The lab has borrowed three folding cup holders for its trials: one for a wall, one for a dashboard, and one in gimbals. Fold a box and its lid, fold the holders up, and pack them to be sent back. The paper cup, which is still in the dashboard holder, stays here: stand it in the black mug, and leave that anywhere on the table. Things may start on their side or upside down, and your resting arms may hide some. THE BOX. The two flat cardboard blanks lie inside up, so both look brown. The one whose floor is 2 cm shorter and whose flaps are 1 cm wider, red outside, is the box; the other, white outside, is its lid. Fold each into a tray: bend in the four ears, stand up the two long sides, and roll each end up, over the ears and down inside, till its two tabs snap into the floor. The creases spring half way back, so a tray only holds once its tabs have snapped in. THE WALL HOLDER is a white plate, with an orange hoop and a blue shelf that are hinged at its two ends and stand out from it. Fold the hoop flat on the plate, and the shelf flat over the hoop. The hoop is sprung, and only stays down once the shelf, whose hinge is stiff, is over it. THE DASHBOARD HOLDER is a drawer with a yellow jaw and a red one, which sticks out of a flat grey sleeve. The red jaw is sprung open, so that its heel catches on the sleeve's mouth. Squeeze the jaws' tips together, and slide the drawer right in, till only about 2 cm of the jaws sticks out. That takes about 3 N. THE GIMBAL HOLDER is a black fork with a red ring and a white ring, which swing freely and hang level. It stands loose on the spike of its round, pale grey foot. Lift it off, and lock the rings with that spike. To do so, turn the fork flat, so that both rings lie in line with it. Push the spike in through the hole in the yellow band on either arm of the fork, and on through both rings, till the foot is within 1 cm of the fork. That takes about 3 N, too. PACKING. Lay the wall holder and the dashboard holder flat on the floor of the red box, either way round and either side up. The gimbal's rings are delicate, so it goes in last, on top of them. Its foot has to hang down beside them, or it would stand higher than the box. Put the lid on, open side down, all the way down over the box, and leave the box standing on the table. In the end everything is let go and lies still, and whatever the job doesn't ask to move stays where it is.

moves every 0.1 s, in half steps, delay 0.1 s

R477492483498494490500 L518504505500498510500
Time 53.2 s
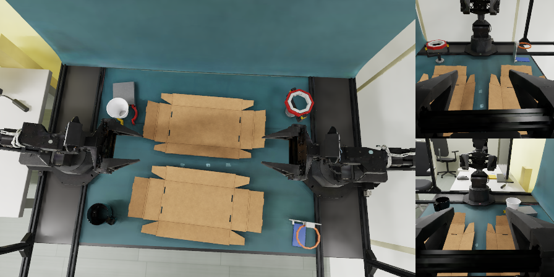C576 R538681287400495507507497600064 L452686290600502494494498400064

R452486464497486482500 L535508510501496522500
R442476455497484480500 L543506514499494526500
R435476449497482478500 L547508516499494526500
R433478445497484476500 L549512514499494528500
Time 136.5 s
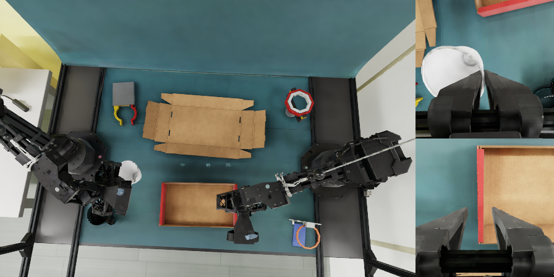C576 R525736250498599489400499502029 L436716265536592514480523405000

L463514450504510506500
L460514456506510504500
L454516452508510504500
L441516439508516504500
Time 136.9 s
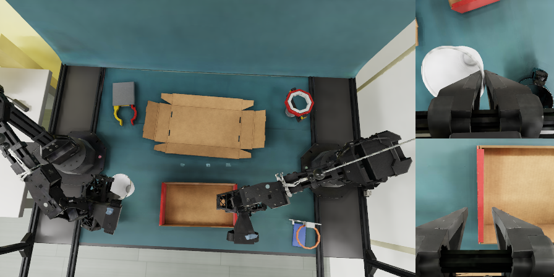C576 R525736250498599489400499502029 L429716255536592513473523407000

L456514458506510502500
L452516464508510502500
L442516463508510500500
L432516457510512500500
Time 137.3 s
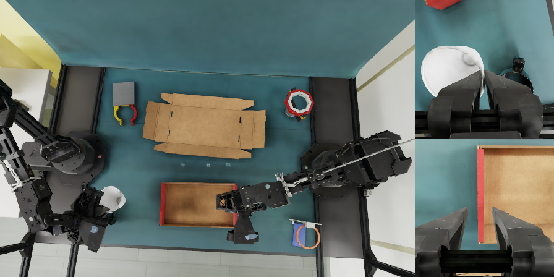C576 R525736250498599489400499502029 L421717246537592511465525410000

L446516469508510500500
L457516480508508500500
L461514488508506500500
L459514490508506500500
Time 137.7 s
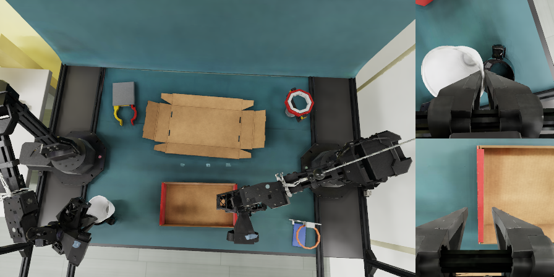C576 R525736250498599489400499502029 L413718240539592510459527413000

L464514492508504500500
L470512495508502498500
L476512497508502498500
L480510497506502498500
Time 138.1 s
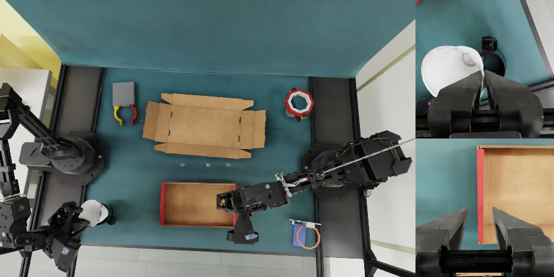C576 R525736250498599489400499502029 L407719237540591510456529415000

L480512499506502500500
L482512501506502500500
L482512499506502500500
L486510503506500500500
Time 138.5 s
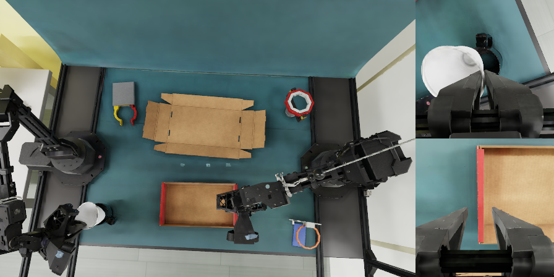C576 R525736250498599489400499502029 L405719236541591509455529416000

L490510504506498500500
L494510506506498500500
L494510506
L494510508
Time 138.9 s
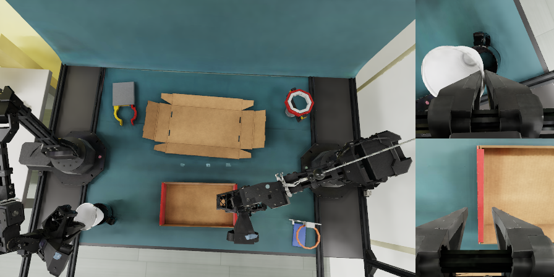C576 R525736250498599489400499502029 L404719235541591510454530416000

L494510508
L496510508
L496510508
L496510508
L496510508
L496510508
L496510508
L496510508
L496510508
L496510508
L493534514
L491560518
L487580525506498500500
L487586529508500500500
L491576526508500500500
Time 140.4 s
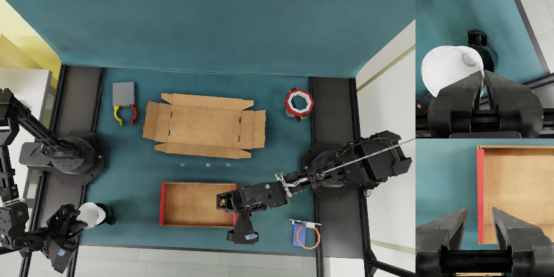C576 R525736250498599489400499502029 L403727236541591509455529416000

L493566522508500500500
L495544520508498500525
L495528520508498500525
L495518520508498500515
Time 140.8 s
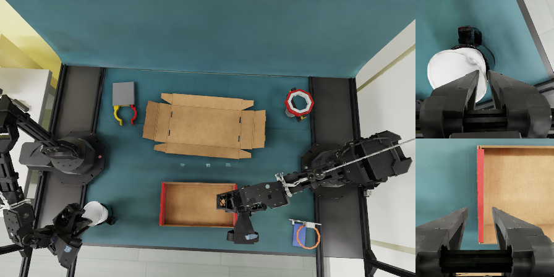C576 R525736250498599489400499502029 L403735236541591508454529416016

L497516520508498500500
L495516520508498500500
L495516520508498500500
L497516520508498500500
L497516520508498500500
L495516520510498500500
L479480517510498500511
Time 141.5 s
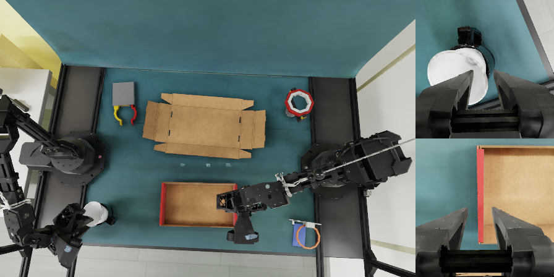C576 R525736250498599489400499502029 L403735236542591508454529416025

L463442512508498500511
L466420506504500500506
L482418509
L519448517500482504500
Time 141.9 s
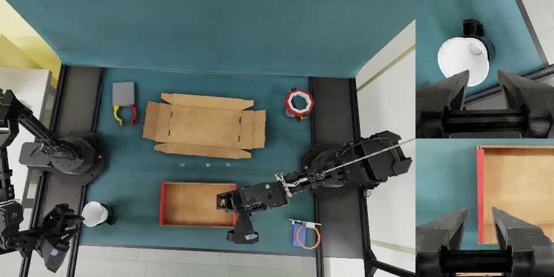C576 R525736250498599489400499502029 L398724236542590509454530416035

L549476524496468506500
L570494531492456506500
L574498534490456506500
L570500539490456506506
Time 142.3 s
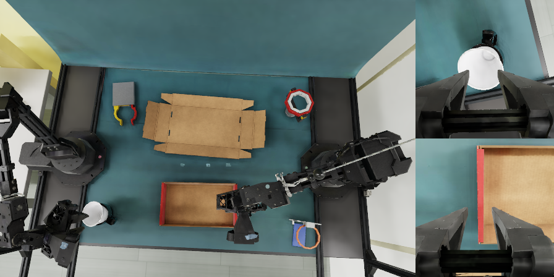C576 R525736250498599489400499502029 L407718239538592512469524408035

L568502543490456506506
L565502549490456504505
L563504553492456504500
L559504557492456504500
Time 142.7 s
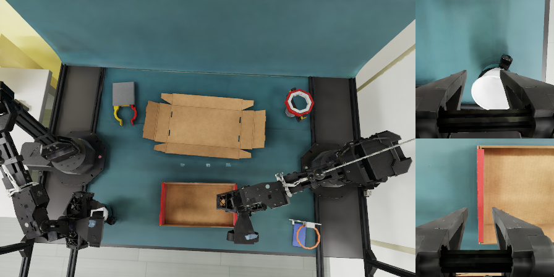C576 R525736250498599489400499502029 L420717246532594513494516401042

L555508561492456506500
L532508542494472504500
L528510547496472504500
L531512555494468504500
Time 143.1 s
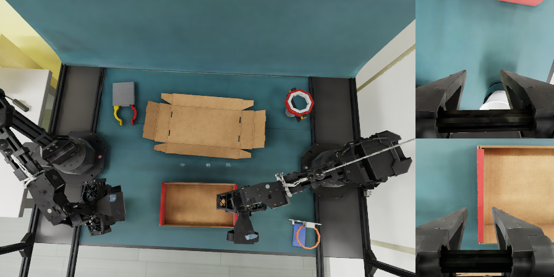C576 R525736250498599489400499502029 L430716254529595514516510402042

L524514549498472504500
L521516555498470506506
L519520561496468506506
L515520555498472506500
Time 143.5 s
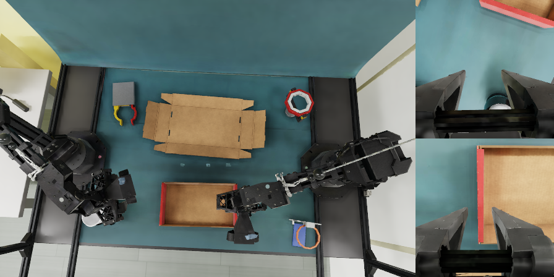C576 R525736250498599489400499502029 L436716262526595514532505405046

L511522562498470506500
L509522566496466506500
L505522558496472506500
L501524564496470508500
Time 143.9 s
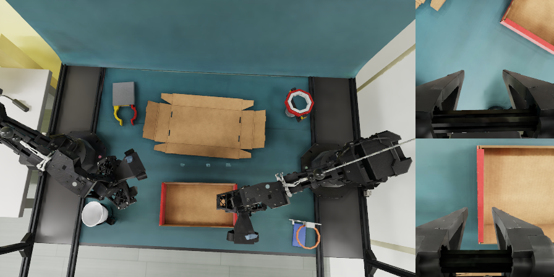C576 R525736250498599489400499502029 L441717272524596516549502413048

L499528568496466508500
L497526556498472508500
L493526560496470506506
L489530567494466506506
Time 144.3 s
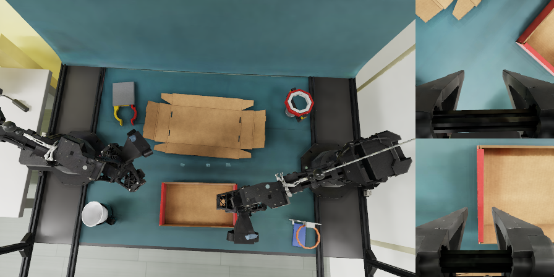C576 R525736250498599489400499502029 L443718283521596517563500423049

L489528557496472508500
L483530559496470508500
L477534563494466508500
L481530553496472508500
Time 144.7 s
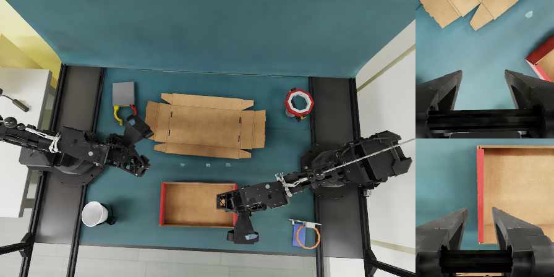C576 R525736250498599489400499502029 L443720293518597517576497435053

L475530555496470508500
L469536560495466510500
L470532550494470508500
L465534552494468508506
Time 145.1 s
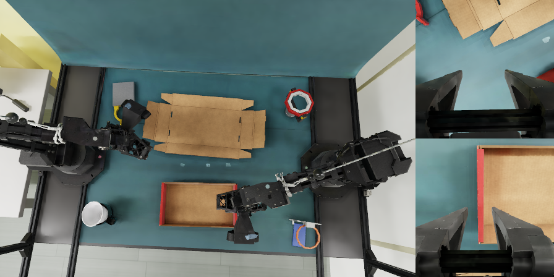C576 R525736250498599489400499502029 L441723304514597518587496451053

L459538552493466510506
L464534542492472508500
L458536542492470508500
L450542545491466510500
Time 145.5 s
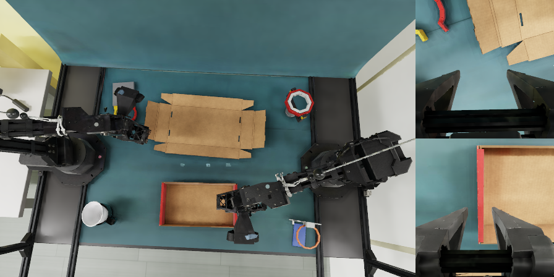C576 R525736250498599489400499502029 L438726313511598518594496467059

L456536536493472510500
L450538535491470510500
L444544535489466511500
L451540526491472510500
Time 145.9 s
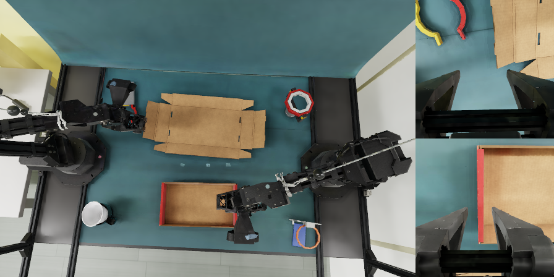C576 R525736250498599489400499502029 L432729321506598516599496484059

L447542523491472510506
L447542517489472511506
L447540517488472509500
L462546506490482508500
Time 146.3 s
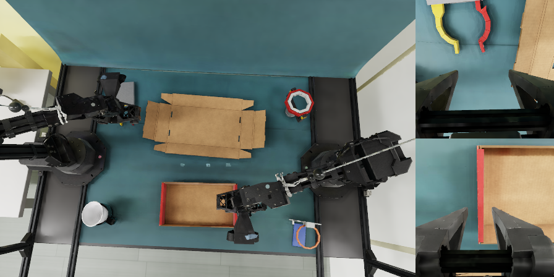C576 R525736250498599489400499502029 L425733328502599514600498502064

L476550495492492508500
L483550489492498508500
L483544489494498506500
L483540489494498506500
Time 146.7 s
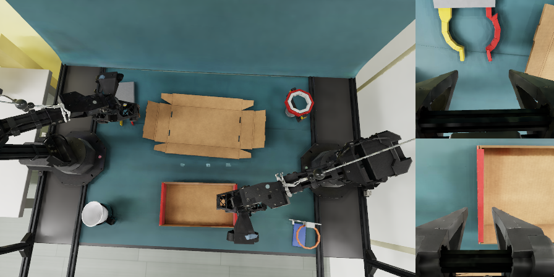C576 R525736250498599489400499502029 L424738330501599513600498506064

L483536489494498506500
L481536489494496508500
L479536489494496508500
L481536489494498506500
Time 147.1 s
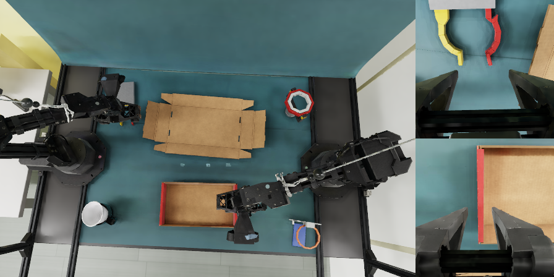C576 R525736250498599489400499502029 L424742330501599513600498505064

L481530487494496506500
L481524487492496508500
L481518487492496508500
L481516487494496506500
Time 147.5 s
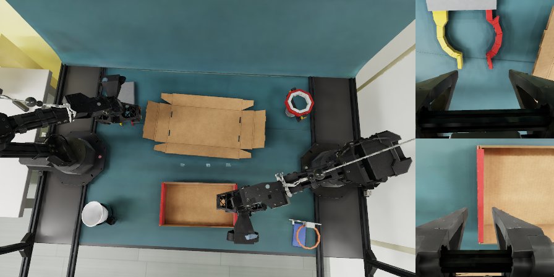C576 R525736250498599489400499502029 L424744330501599513600498506064

L483516487494496506500
L483514485494498506500
L483516485494498506500
L483516487494498506500
L483516485494498506500
L483516485494498506500
L483514487494498506500
L483514487494498506500
L483514487494498506500
L483514487494496506500
L483514487494498506500
L485514487494498506500
L487512489494498506500
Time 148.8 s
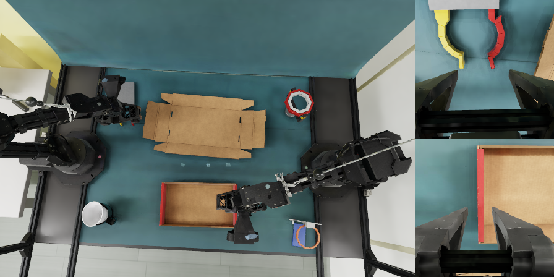C576 R525736250498599489400499502029 L423744330500599512600499506064

L487512489496498504500
L490512491496498504500
L487512489496498504500
L490512491496498504500
L490512491496498504500
L490510491496498504500
L488510491496498504500
L487512489496498504500
L487512489496498504500
L490510491496498504500
L490510491496498504500
L490510491496498504500
L490510491
L490510491496498504500
L490510491496498504500
L483518489496500504500
L475526487496502504500
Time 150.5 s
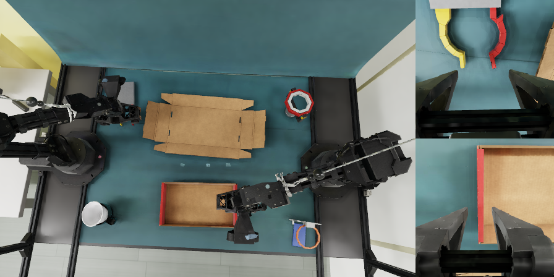C576 R525736250498599489400499502029 L423745330500599512600499506064

L477532489496500504500
L482534491496500504500
L486536493496500504500
L486538493496498504500
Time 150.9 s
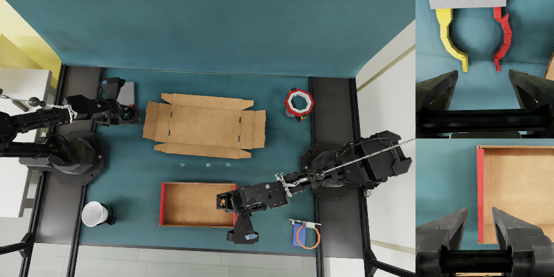C576 R525736250498599489400499502029 L421748330501599512600499505064

L486538493496498506500
L486536493496498506500
L486528493496498504500
L486524491496496504500
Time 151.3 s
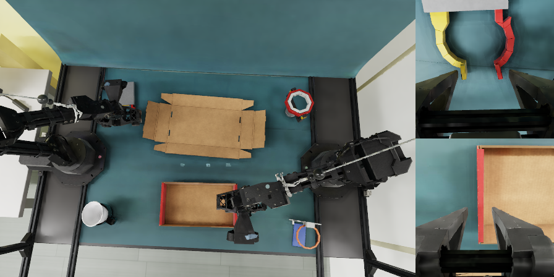C576 R525736250498599489400499502029 L421753330500599512600499504064

L486524491496496504500
L481520489496498504487
L477516489496498504487
L475512487494496506479
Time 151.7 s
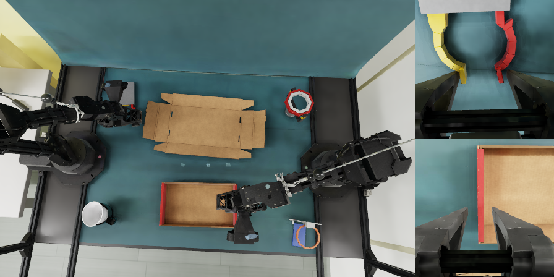C576 R525736250498599489400499502029 L421754330501599512600499504055

L475510489496498504486
L473510489496498504479
L475508487496498504485
L479508489496498504468
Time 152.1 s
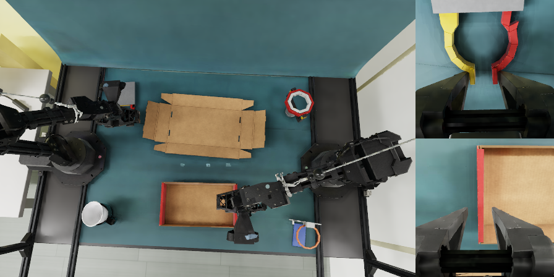C576 R525736250498599489400499502029 L419755330500599512600499505030

L483508489496498504473
L485508489496498504474
L487508489496498504474
L485508489
L487508489
L487508489
L485508489
L487508489
L487508489
L487508489
L487508489
L487508489
L485508489
L487508489
L487508489
L485508489
L487508489
R502502500490512506500 L487494489
R506502498483524513500 L487478489
